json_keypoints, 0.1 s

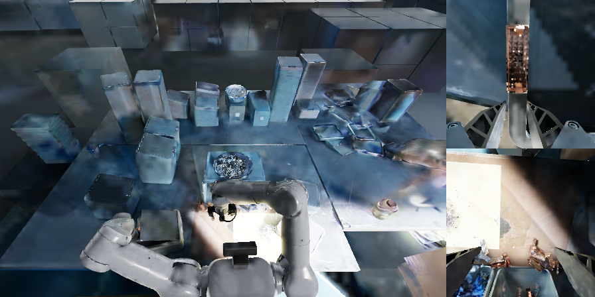R 318 50 284, 0 0 -100, 1 100 0, 82. L 244 529 157, 1 6 -100, 20 -98 -6, 22. Camera -112 60 1269, 69 -3 -72, -5 -100 -1
{"right": {"points": [318.4, 49.8, 404.4, 317.7, -0.7, 284.2, 318.5, 101.1, 284.5]}, "left": {"points": [243.0, 521.8, 276.8, 248.3, 508.4, 155.9, 240.1, 549.7, 158.3]}}

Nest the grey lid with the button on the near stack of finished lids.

{"right": {"points": [318.4, 49.9, 404.6, 317.6, -0.8, 284.3, 318.6, 101.7, 284.8]}, "left": {"points": [242.0, 522.3, 274.9, 248.7, 503.4, 153.4, 237.9, 557.7, 157.0]}}
